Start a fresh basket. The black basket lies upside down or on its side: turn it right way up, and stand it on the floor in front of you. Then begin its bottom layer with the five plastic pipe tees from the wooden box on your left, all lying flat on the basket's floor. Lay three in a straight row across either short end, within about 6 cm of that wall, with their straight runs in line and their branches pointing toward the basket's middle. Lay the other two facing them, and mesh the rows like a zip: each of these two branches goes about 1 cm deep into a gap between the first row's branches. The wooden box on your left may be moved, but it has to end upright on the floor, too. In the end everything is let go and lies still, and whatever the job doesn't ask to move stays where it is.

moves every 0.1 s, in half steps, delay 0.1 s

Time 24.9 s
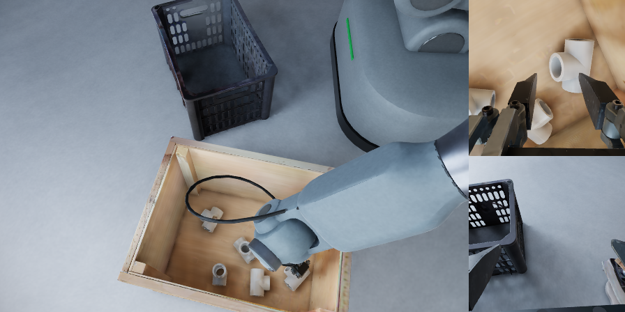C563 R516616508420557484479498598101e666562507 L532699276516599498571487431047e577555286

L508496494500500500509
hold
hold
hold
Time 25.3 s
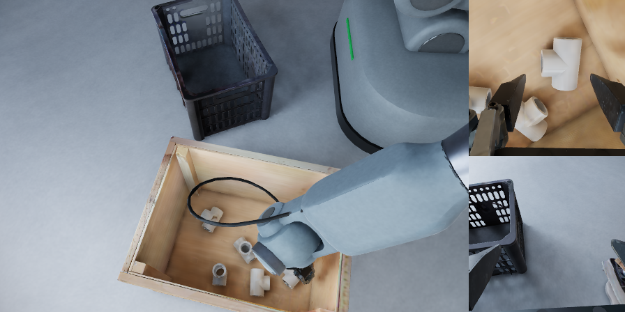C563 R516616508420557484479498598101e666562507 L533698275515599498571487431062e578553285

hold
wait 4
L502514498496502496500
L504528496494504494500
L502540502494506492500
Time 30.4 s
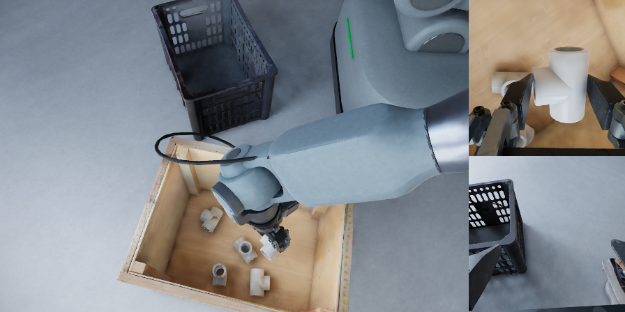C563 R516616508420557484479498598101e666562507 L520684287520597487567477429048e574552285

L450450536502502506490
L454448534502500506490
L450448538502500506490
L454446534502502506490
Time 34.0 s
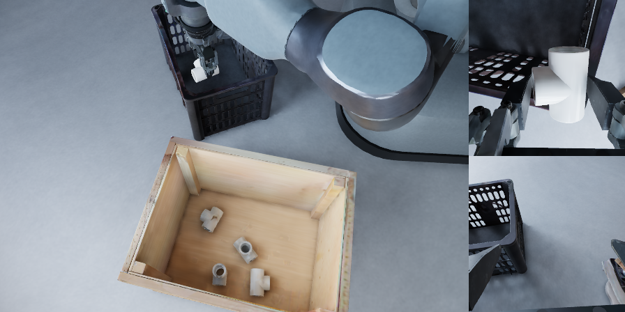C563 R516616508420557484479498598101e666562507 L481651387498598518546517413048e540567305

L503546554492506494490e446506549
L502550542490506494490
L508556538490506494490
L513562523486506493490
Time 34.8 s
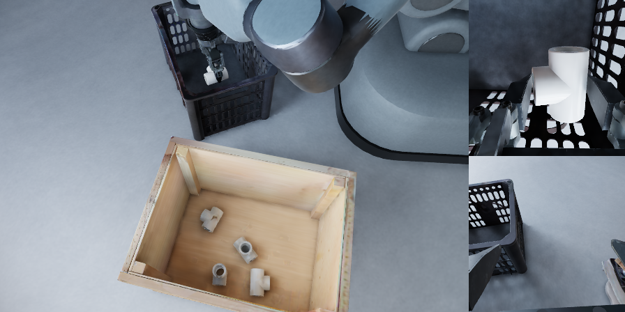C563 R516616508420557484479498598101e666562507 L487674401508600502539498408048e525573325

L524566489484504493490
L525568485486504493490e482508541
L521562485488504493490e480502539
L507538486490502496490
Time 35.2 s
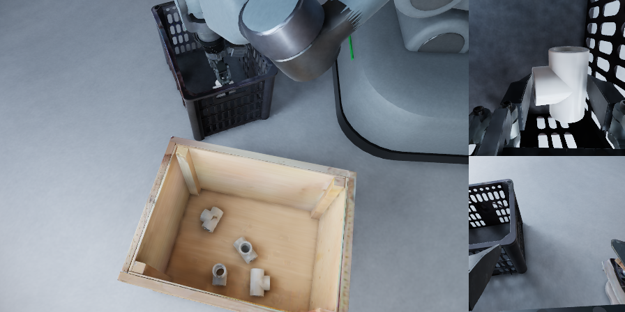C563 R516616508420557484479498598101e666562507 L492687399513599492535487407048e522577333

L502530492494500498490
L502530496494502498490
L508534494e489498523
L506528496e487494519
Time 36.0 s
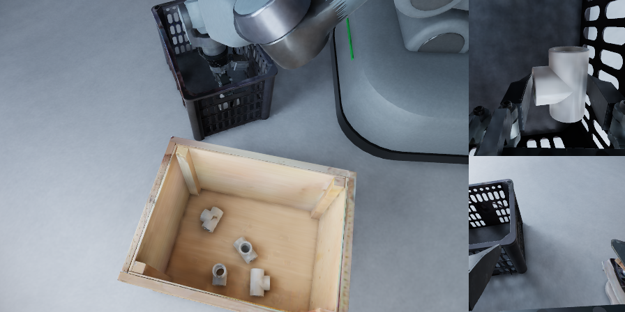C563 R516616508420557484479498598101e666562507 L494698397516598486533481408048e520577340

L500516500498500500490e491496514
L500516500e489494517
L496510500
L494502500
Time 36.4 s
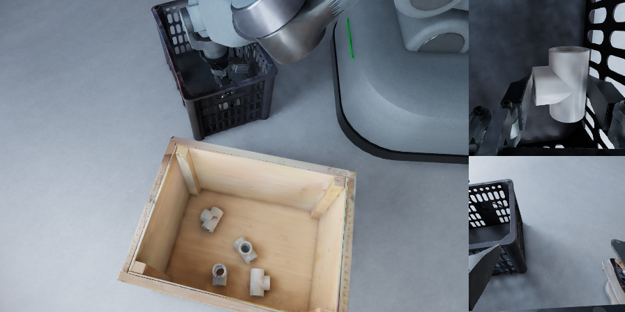C563 R516616508420557484479498598101e666562507 L495701397516598485533480408048e519577342

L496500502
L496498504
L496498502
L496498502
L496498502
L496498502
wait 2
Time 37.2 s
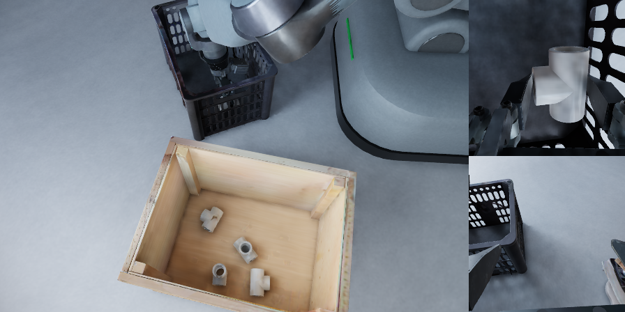C563 R516616508420557484479498598101e666562507 L494701397516598485533480408048e519577343

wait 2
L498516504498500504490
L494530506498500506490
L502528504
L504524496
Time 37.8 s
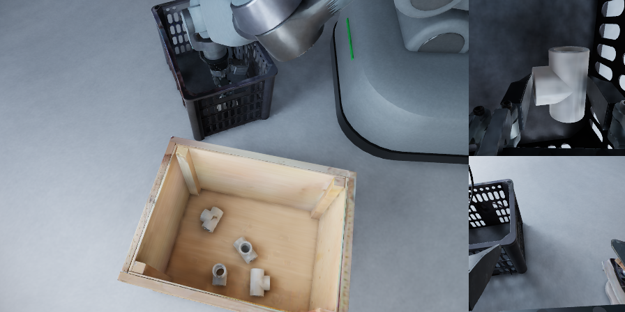C563 R516616508420557484479498598101e666562507 L493704398513598485534481408048e519579345

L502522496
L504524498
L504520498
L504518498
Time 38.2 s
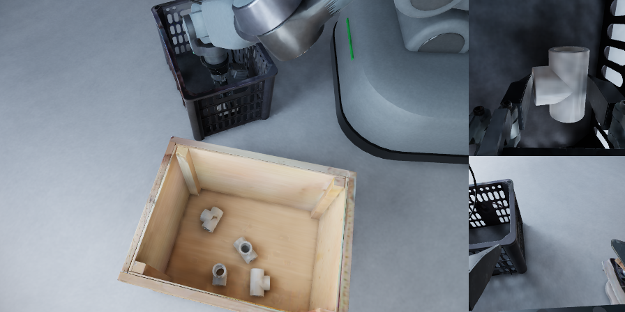C563 R516616508420557484479498598101e666562507 L493708398513598484534481408048e519580346

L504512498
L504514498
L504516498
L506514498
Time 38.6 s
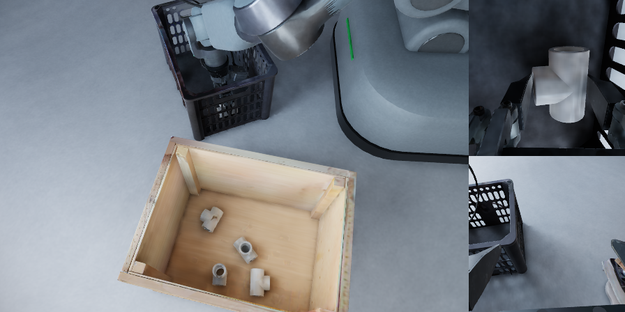C563 R516616508420557484479498598101e666562507 L493710398513598484534481408048e520581348

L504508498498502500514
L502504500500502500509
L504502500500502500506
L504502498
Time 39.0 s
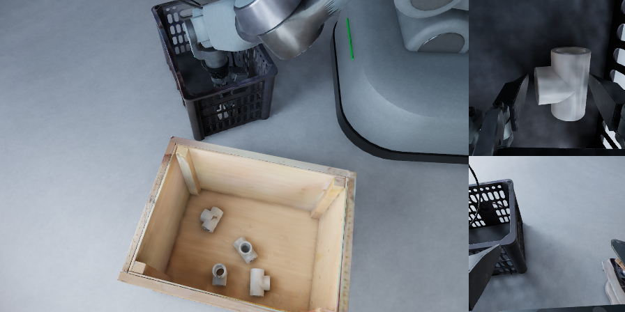C563 R516616508420557484479498598101e666562507 L493711398512598484534481408057e520582349

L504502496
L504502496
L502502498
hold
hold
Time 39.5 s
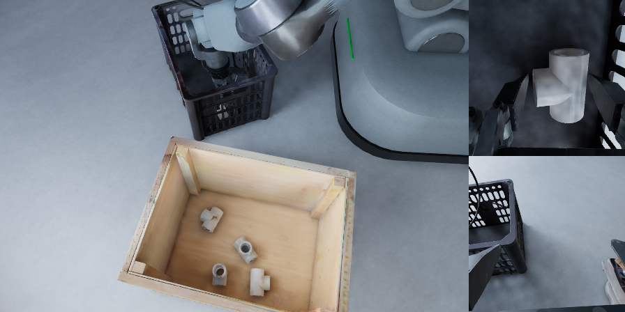C563 R516616508420557484479498598101e666562507 L493712398512598484533481408057e520582348

hold
L500486500
L500470502
L492438506502498500500
L488414511
L475394517506492504500
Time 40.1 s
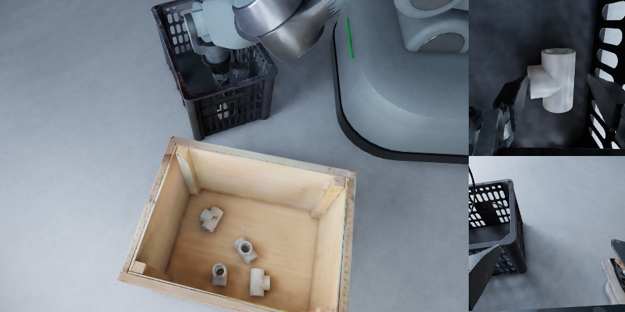C563 R516616508420557484479498598101e666562507 L494704397513598483534480408057e519579344

L471386525508486504500
L459380522510480506500
L453382520514476507500
L452386502514470507500
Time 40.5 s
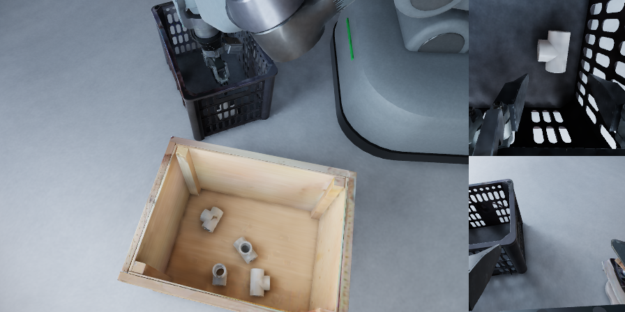C563 R516616508420557484479498598101e666562507 L488682400512599490545485412057e517569335

L455388490514466505500e503440438
L463404474512468505500e509440436
L466420464510472506500
L482438455508474504500
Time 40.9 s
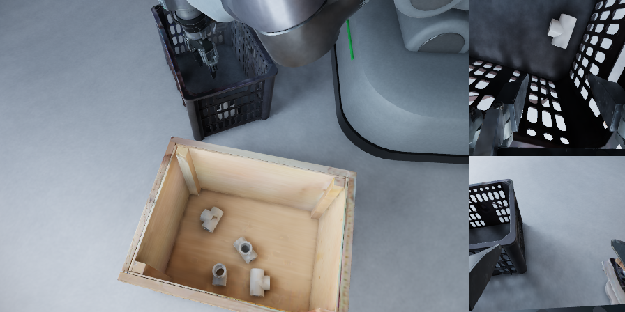C563 R516616508420557484479498598101e666562507 L481663396510599501565494424057e518559323

L484444451508476504500
L489452446508478502493e531458442
L489458444506478502493e532456446
L491464436504478502488
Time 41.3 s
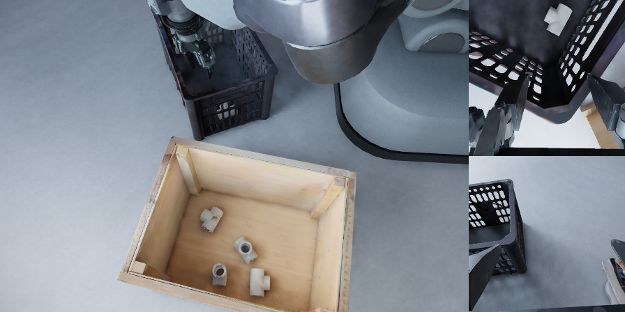C563 R516616508420557484479498598101e666562507 L478653385509599508577499436053e525553311

L495468436504478502492
L495470436504478502488
L495472438504478502492
L497476434502478500488
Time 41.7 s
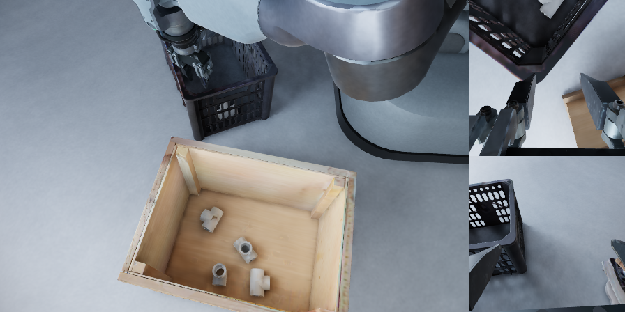C563 R516616508420557484479498598101e666562507 L478648372507599511586500449040e533548302

L497478432502478500492
L497480432502478500488
L497484430502478500492
L499490432502478498488
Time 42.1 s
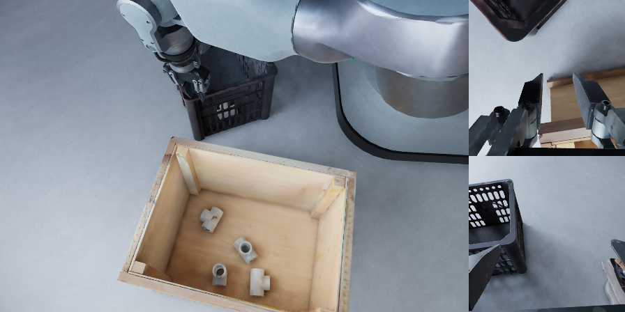C563 R516616508420557484479498598101e666562507 L478644358506599513593500463027e542544295

L501494428502478498491
L501498428502478498487
L501502428500476498491
L503508430500476498491
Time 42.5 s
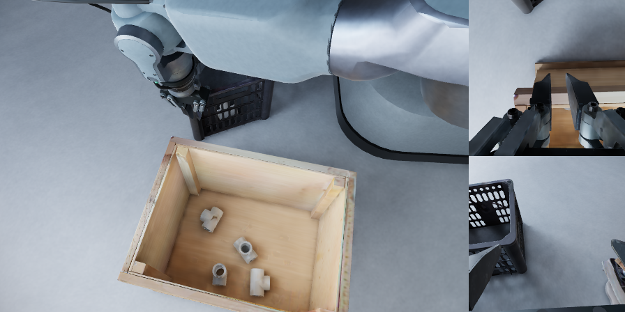C563 R516616508420557484479498598101e666562507 L479643344505599515597498477013e550542290

L505512428500476498495
L507518428500476498492
L507522432502476498500
L509528434502476498500
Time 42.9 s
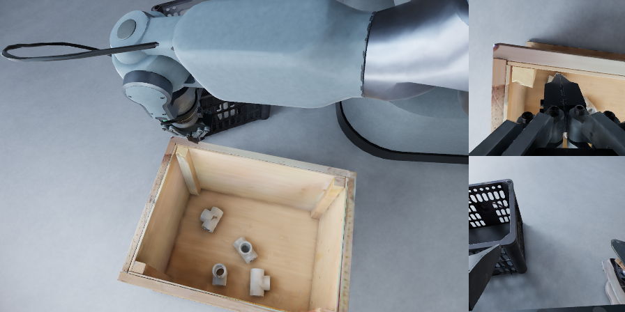C563 R516616508420557484479498598101e666562507 L480646330504599516600497494000e555540288

L509534434500476498500
L511538437500476498500
L515542439500476498500
L517544439498476498500
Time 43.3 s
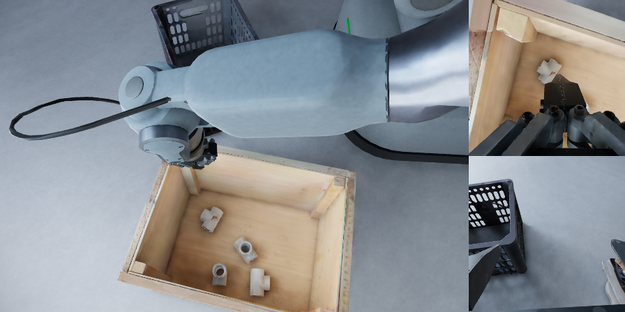C563 R516616508420557484479498598101e666562507 L482653318503598518599496510000e559540286

L519546441498478498500
L519548445500478498500
L521550445500478500500
L523552445500478500500
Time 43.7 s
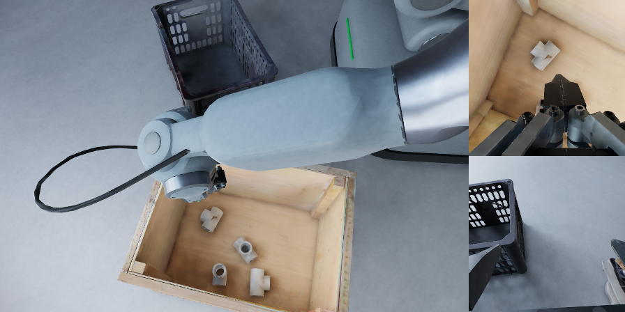C563 R516616508420557484479498598101e666562507 L485662307500598518597495526000e561541286

L528552447500478500500
L528550449498478502500
L530550449498478502500
L532550450498480502500
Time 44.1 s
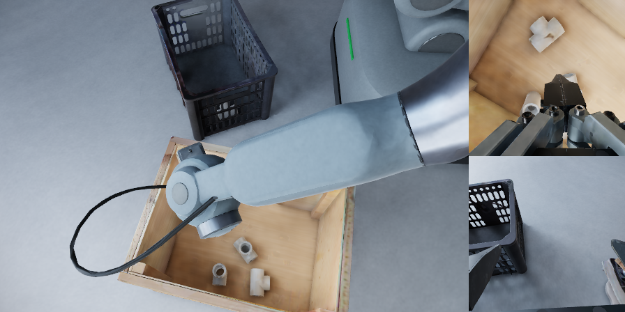C563 R516616508420557484479498598101e666562507 L489673297496598517591496540000e563543285

L532552450498480502500
L532554456498480502500
L528552461498482502500
L517536479500490500500
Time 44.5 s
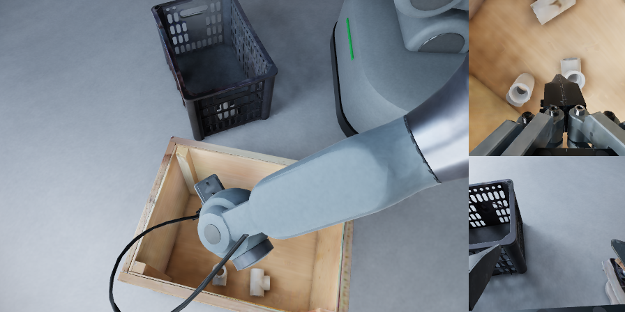C563 R516616508420557484479498598101e666562507 L495683288492598515585499553000e565545285

L513530483500492500500
L507530486500492502500e504522504
L511530485500494502500e506522504
L506524490500494502500
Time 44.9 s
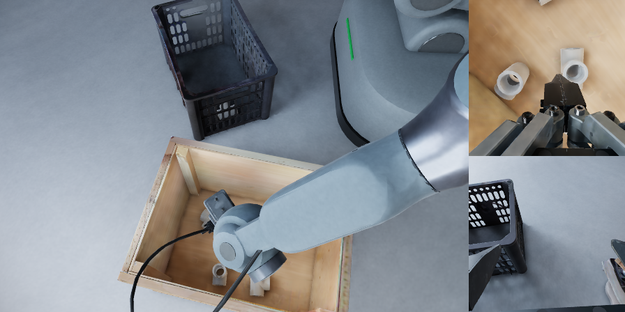C563 R516616508420557484479498598101e666562507 L498689284491599515582499558000e565548286

L500514494
L498512498
L496512500
L498514500500498502500
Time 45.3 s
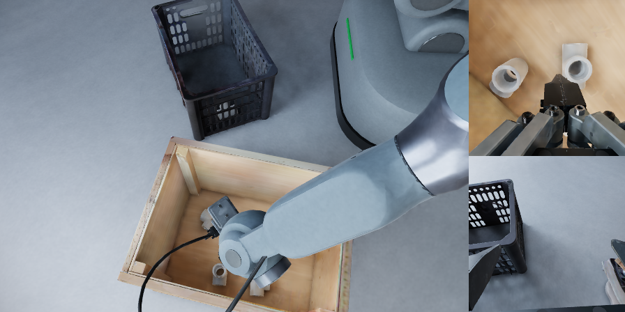C563 R516616508420557484479498598101e666562507 L499693283490599514581499559000e565550287

L498514500
L500514498
L498514498
L498508500
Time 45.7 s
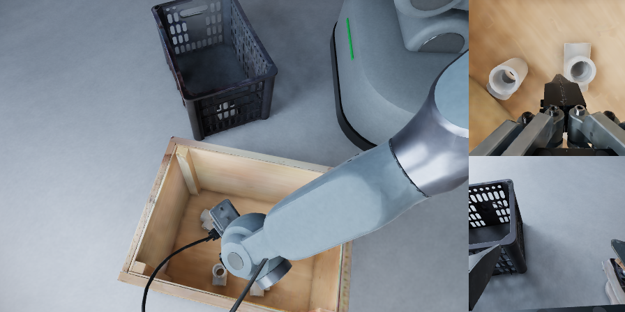C563 R516616508420557484479498598101e666562507 L499695283489598514580500560000e564552287

hold
hold
hold
L498510502
L496522500
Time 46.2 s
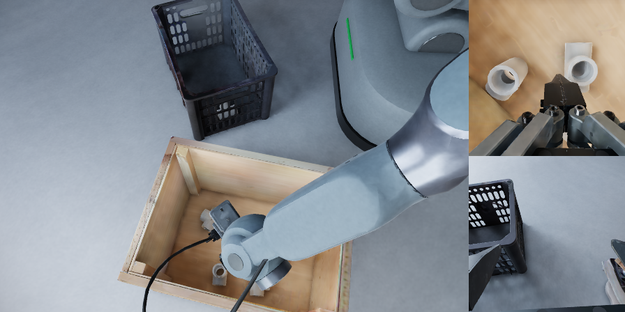C563 R516616508420557484479498598101e666562507 L499696283489598514580500560000e563553288

L498534500
L498536498
L506532500
L510526504
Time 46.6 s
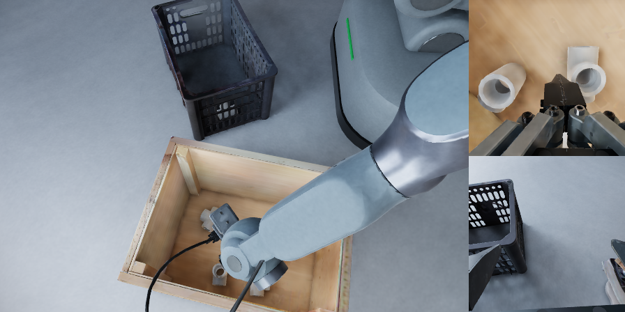C563 R516616508420557484479498598101e666562507 L499702283489598514580500560000e561557290

L516516509
L521508517
L525498519
L527492517
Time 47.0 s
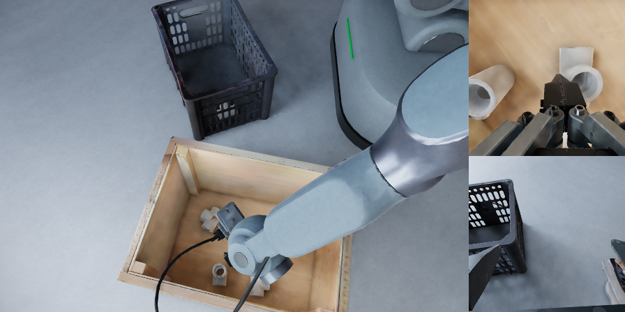C563 R516616508420557484479498598101e666562507 L502705285489598514580500560000e562558290

L527484515504500504519
L531476513510500508519
L532476505512500507540
L526482503510500508530
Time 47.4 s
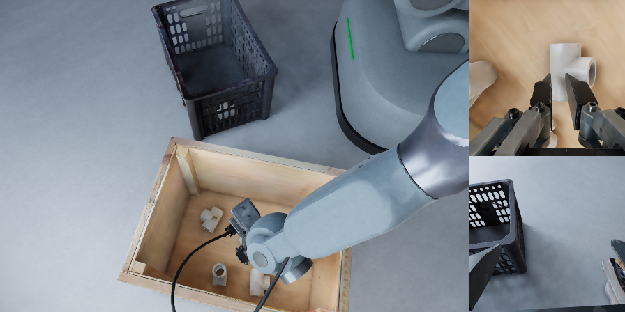C563 R516616508420557484479498598101e666562507 L508702288486597518580500560019e567553287

L518488505508500506519
L516492503506500504505
L512492501504500504520
L512492499504500504520
